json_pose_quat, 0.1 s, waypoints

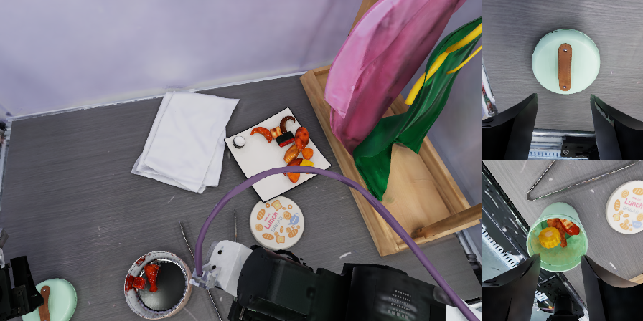R 152 -51 239, 23 38 -90, 85 -52 0, 47. L 250 418 102, 29 1 -96, 5 -100 1, 57. Camera 147 2 769, 42 -10 -90, -22 -98 0
{"right": {"position": [0.152, -0.051, 0.239], "rotation": [0.113, -0.849, -0.476, -0.198], "gripper": 0.047}, "left": {"position": [0.250, 0.418, 0.102], "rotation": [0.001, -0.989, -0.026, -0.146], "gripper": 0.057}}

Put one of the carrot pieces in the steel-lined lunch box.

{"right": {"position": [0.243, -0.101, 0.240], "rotation": [0.065, -0.912, -0.340, -0.219], "gripper": 0.046}, "left": {"rotation": [0.000, -0.990, -0.026, -0.140], "gripper": 0.058}}
